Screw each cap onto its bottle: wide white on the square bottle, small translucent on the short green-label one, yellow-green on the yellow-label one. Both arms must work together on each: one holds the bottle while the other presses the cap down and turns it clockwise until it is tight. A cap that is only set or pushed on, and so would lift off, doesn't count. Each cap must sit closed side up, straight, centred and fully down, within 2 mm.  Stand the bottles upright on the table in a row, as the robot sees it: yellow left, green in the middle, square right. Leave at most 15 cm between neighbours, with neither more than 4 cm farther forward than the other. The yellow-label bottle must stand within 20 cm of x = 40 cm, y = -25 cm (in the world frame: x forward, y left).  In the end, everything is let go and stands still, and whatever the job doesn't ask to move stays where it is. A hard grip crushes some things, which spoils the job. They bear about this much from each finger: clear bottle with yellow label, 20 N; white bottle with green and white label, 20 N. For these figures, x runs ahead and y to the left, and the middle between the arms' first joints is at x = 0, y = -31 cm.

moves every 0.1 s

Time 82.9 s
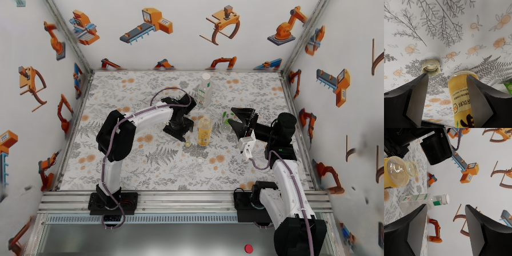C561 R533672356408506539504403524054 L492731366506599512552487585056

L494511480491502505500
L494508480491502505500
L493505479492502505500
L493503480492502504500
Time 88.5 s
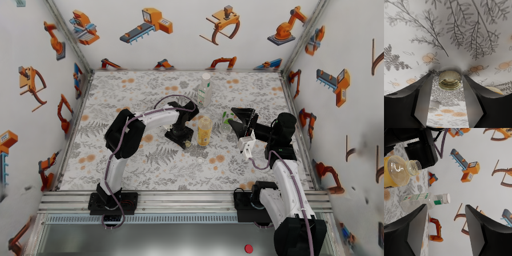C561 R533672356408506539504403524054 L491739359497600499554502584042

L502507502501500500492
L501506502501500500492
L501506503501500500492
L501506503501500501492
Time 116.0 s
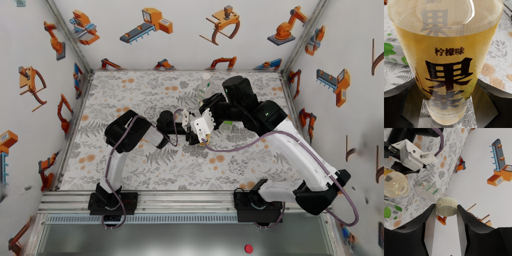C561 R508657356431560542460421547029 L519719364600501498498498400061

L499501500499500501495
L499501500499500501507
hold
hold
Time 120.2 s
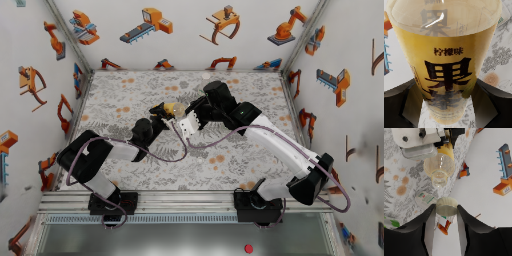C561 R498670362432561541459422547029 L473700388551504586555576464061

R499496502 L499478498507500496500
R499496502 L499479498506500496500
R499496502 L500479498506500496500
R499497501 L500479498506500496500
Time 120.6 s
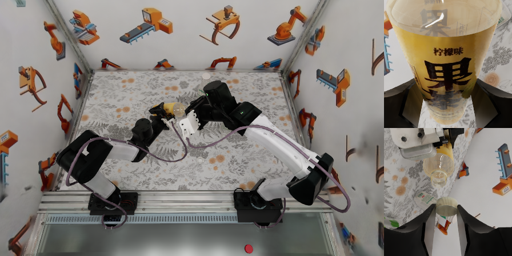C561 R498669363432560542459422547029 L473700388550504586555576465061

R499497501 L500479498506500496500
R499498501 L500479498506500496500
L500479498507500496500
L500479498507500496500
L500479498507500496500
L500479498507500495500
L500479498506500495500
L500479498507500495500
L500479498507500496500
R500498499 L500479498507500496500
R500498499 L500479498507500496500
L500479498507500495500
L500479498506500495500
L500480498506500495500
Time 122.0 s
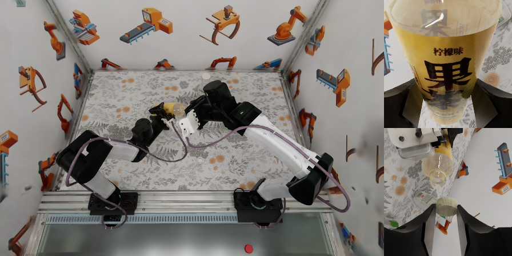C561 R497669363432560542460421547029 L473699388550504586554576465061

L500480498506500496500
L500481498506500496500
L500482498506500496500
L500483498506500496500
L500483498506500496500
L500483498506500496500
L500483498506500496500
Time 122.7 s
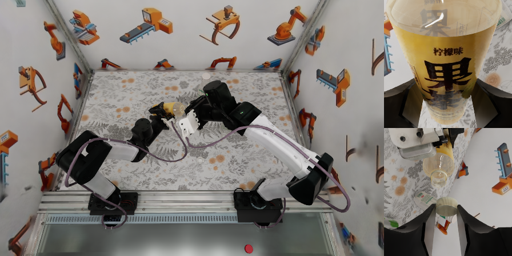C561 R497669363432560542460421547029 L473699388550503586555576465061

L500483498506500496500
L500484498505500496500
L500487498504500497500
L499493499
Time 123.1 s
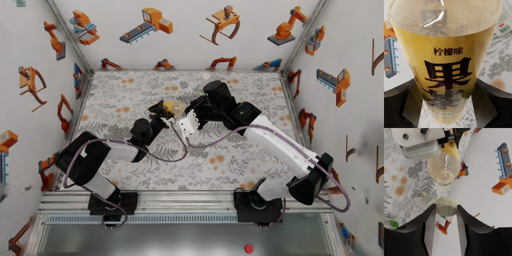C561 R497669363432560542460421547029 L473695387550498587557576469061

L499498499
hold
hold
hold
hold
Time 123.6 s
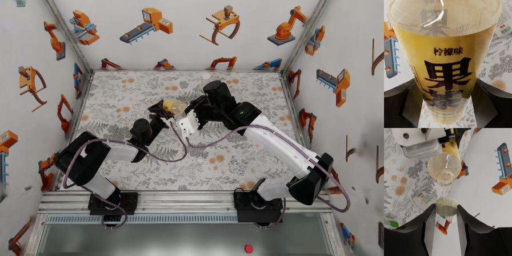C561 R497669363432560542460421547029 L473694387550497586557576469061

hold
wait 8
R497501499 L500502500
R495502498500499500500 L499504500
R493503498499498500500 L499505500
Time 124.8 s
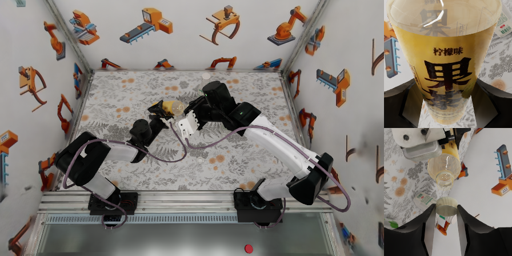C561 R497669362432560541459421546029 L473694387550497586558576470061

R493504499 L499506500500500499500
R493505501499498499500 L500506501
R492507501498498498500 L501507501
R493508502498499498500 L501509502
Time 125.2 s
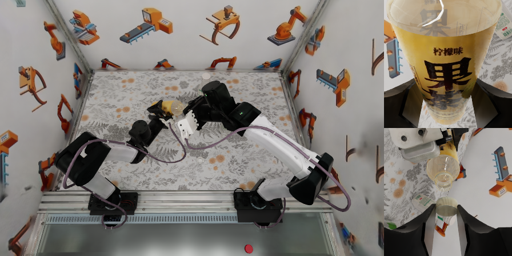C561 R495667362430559541460420545029 L472693387550494586559576471061

R494511502497499498500 L501511502497500501500
R496514502497499497500 L501512502497500501500
R497514503497499497500 L501512502497500501500
R497514503497499497500 L501512502497500501500
R497514503497499497500 L501512502497500501500
R497514503497499497500 L501513502496500501500
R497514502497499497500 L501513502496500502500
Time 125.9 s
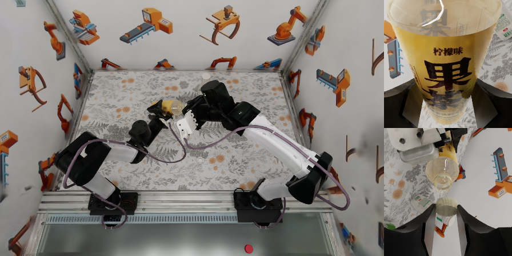C561 R495668362431559541459421546029 L472693387550493586559576472061

R497512502497499498500 L501512502497500501500
R498507500 L501512502497500501500
R499505499 L501512502497500501500
R499505499 L501511501497500501500
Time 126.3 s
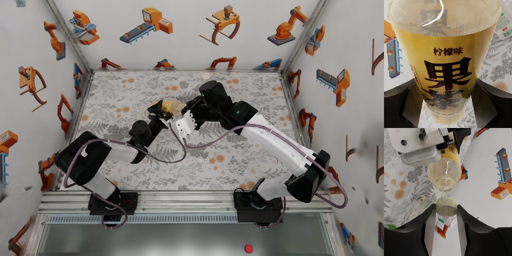C561 R494669362431560540458422546029 L472693387550494586559576471061

R499505499 L501510501497500501500
R499504499 L501508501
R499504499 L500507501
R499505499 L500507501
R499504499 L500507501
R499505499 L501507501
R500504500 L501507501
R500504499 L501507501
R499504499 L500507501
R499505498 L500507501
R499504499 L501507501
R499504499 L501507501
R499504499 L501507501
R499505499 L501507501
R499504499 L501507500
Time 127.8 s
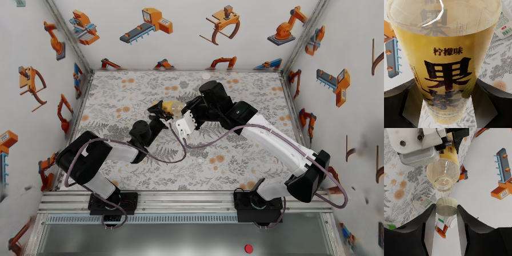C561 R494669362431560540458422546029 L472694387550495586558576471061

R499504499 L501506501
R499504498 L501505501
R498505498 L501505501
R498504498 L501505500
R499504499 L501504500
R499504499 L501504500
R499504499 L500504501
R499505499 L500504501
R498507499 L500504501
R496510499498499498500 L501504500
R495511500498498498500 L501504500
R495513501497499497500 L501504500
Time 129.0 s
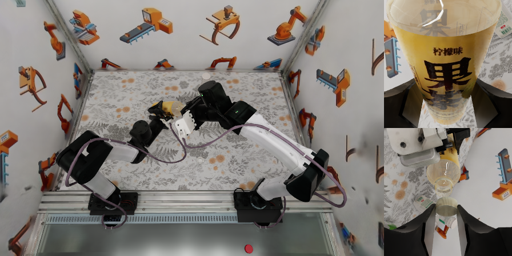C561 R494671362432562539457423547029 L472695387550495586558576470061

R495512501497499497500 L501504500
R495510500498499498500 L501504500
R495508500 L501503500
R494508500498498498500 L500503501
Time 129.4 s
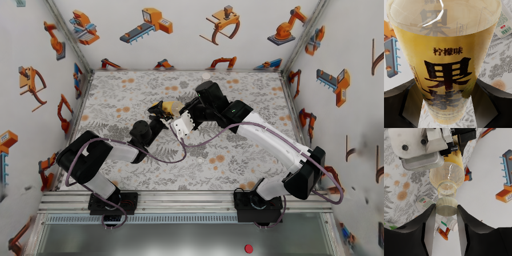C561 R493673363433563538456424548029 L472695387550495586558576470061

R493509502498498498500 L500503501
R492510502498498498500 L501503500
R492509502498498498500 L501503500
R492507501 L501503500
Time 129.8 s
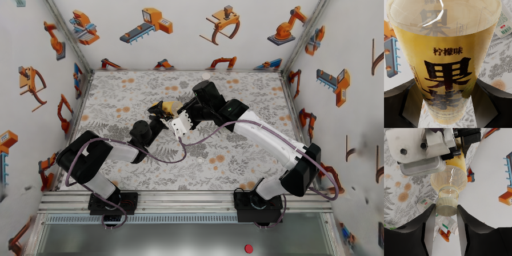C561 R491675364434565537455426549029 L472695387550496587558576470061

R491507501498498498500 L500503501
R492510501498498498500 L501503500
R492511503498499498500 L501503500
R493511502498499498500 L502502500
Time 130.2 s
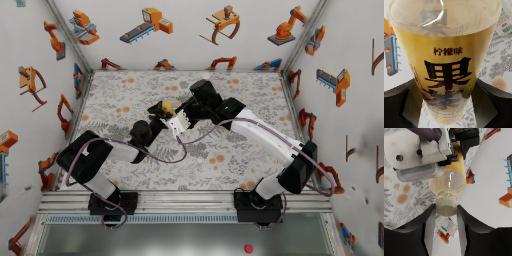C561 R490676365434566537454426549029 L472695387548496587559576471061

R492512502497498498500 L502502500
R491514502497498497500 L503501499
R490515502497498497500 L504500499
R490516501497498497500 L506499498500504500500
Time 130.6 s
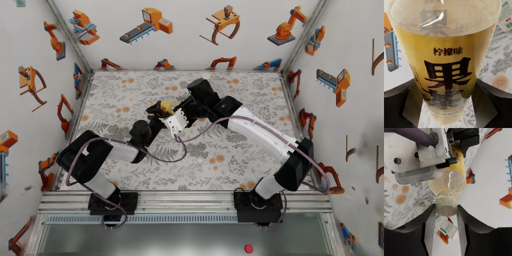C561 R488677367435567537454427550029 L470696388546497589559575472061

R490517500496498497500 L509498497500505500500
R490517500496497497500 L510497496501505499500
R500500500500500500500 L512495496501506499500
R500500500 L513494495502507499500
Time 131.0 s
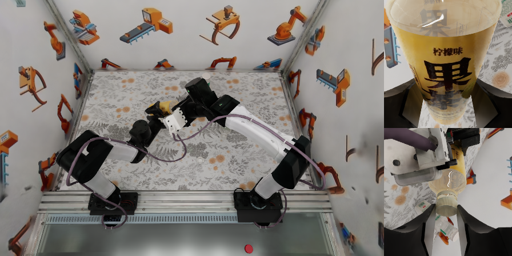C561 R487678368436567537453428551029 L468697388544499590560575472061

L514493495502507499500
L514493495502507499500
L514493495502507499500
R499500500499498501500 L514493495502507499500
R499501500497499501500 L514493495502507499500
R497502500495499502500 L514493495502507499500
R495502499490504505500 L513493496502507499500
R493503501486509508500 L511493496503506500500
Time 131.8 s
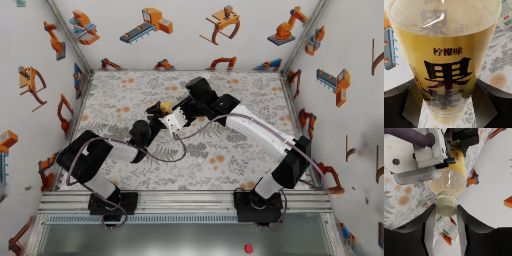C561 R488677367436568535455429555029 L469697388546499589560574470061

R491504503482514510500 L509493497503504500500
R490505504481516511500 L508493498503504500500
R490506504480517512500 L508493498503504500500
R490506504480517512500 L508493497503504500500
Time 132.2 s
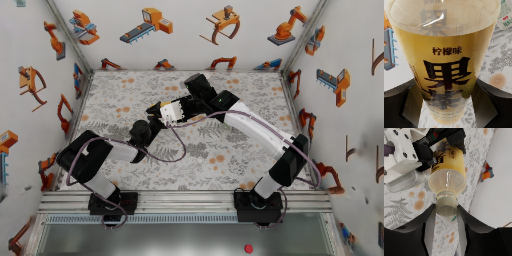C561 R487677368436568535472437572029 L470698388546499589560574470061

R489507504479517512500 L508493497503504500500
R489507504479517512500 L508493498503504500500
R489508505479518512500 L508493498503504500500
R488508505479518512500 L508493498503504500500
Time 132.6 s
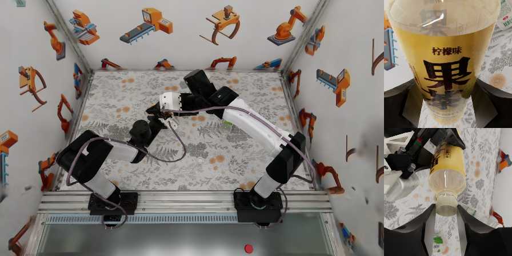C561 R486676368436569535493449586029 L470698388546499589560574470061

R488508505479518512500 L508493497503504500500
R488509505479517513500 L508493497503504500500
R488508505479517513500 L508493498503504501500
R487508505479517513500 L508492498503504500500
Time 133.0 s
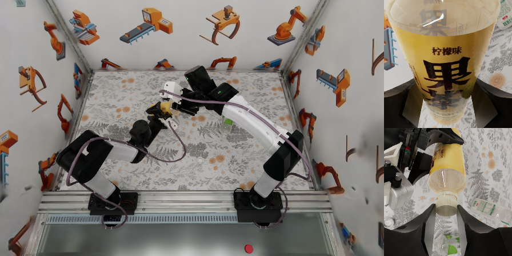C561 R486676368436569535515467593029 L470698388546499589560574469061

R487508506479518512500 L508492498503504500500
R487508506479518512500 L508492498503504500500
R487509506480518513500 L508491498504504500500
R487509506480518513500 L508491498504504500500
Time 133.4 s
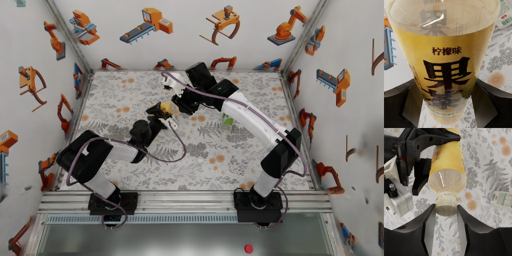C561 R486675369437569534535486593029 L470698388547500588559574469061

R486509507480518513500 L508490498504504500500
R486510507479518513500 L507490498504503500500
R486509507479518512500 L507490498504503500500
R487509507480518512500 L508489498504503500500
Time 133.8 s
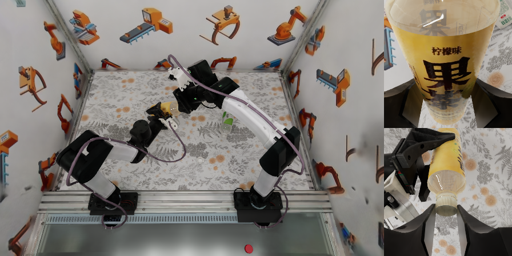C561 R485675370436569534553508584029 L470699388546500589559574468061

R488509507480518512500 L508489498504503500500
R488508507480518512500 L508489498504504500500
R488509507480518512500 L508489498504504500500
R487509507480518512500 L507489498504503500500
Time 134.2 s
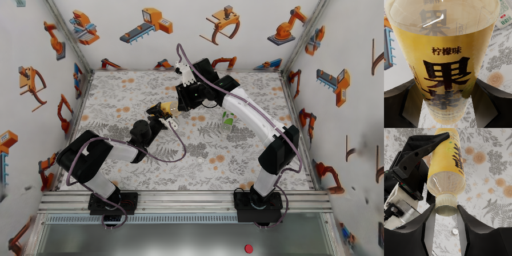C561 R485676371437570533567527569029 L470699388547501589559574468061

R487509507480518512500 L507489498505503500500
R486509507480519513500 L508488498505504500500
R486509507480519513500 L508488498505504500500
R486511507479519514500 L508488498505504500500
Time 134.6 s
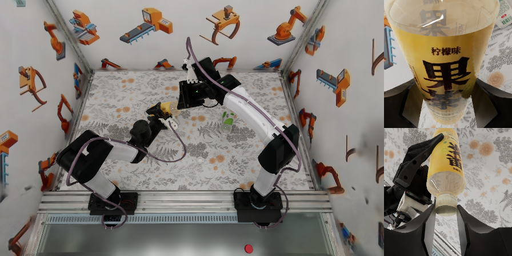C561 R485675372437570534575544550029 L470699388546500589560574469061

R486513507479519514500 L508489498505504500500
R486513507479519514500 L508489498505504500500
R486513507479520514500 L509488498505504500500
R485512507479520514500 L509487498505504500500
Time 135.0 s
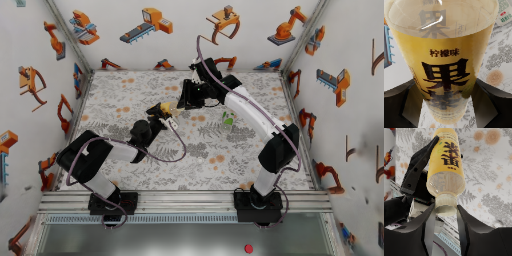C561 R485676373437570532577558526029 L469700388546502589559574468061

R500500500500500500500 L509485498506504499500
R500500500500500500500 L510483498507505499500
L510483498507505499500
L509484498507505499500
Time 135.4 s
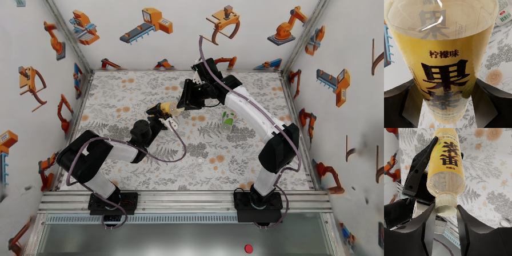C561 R485676374437570532577560521029 L469700388546503589559574467061

L509484498507505499500
R500501501496505502500 L509484498507504499500
R500501501491510505500 L509484498507504499500
R501501500486515507500 L509484498507505499500
R501502500482519509500 L509484498507504499500
R500502499480521511500 L509484498507504500500
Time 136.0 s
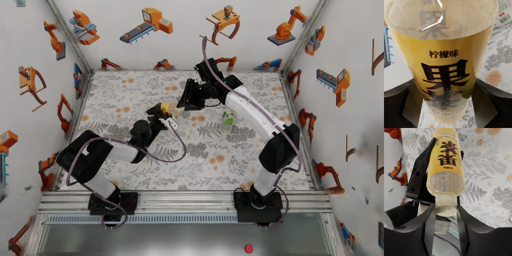C561 R485676374437571532576564508029 L470700388546502589560573467061

R500503498479522512500 L508485498507504500500
R499502499478523512500 L507485499507503500500
R499502500478523513500 L506486499506502500500
R500500500500500500500 L505486500506502500500
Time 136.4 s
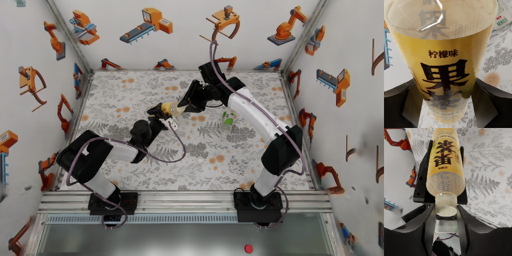C561 R487676373437571532571569485029 L471699387548501588559573466061

R500500500500500500500 L504486500506501501500
L504486500506501501500
R501501502 L504487500506501501500
L504487500506501501500
R501501501500500499508 L504487500506501501500
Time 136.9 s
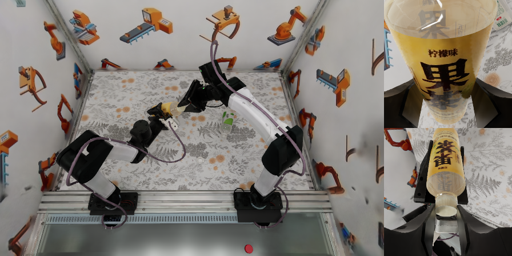C561 R487676373437571532571569486029 L471699387548501588560573466061

L504487500506501501500
L504487500506501501500
R500501502 L503488500506501501500
R500501502 L503488500505501501500
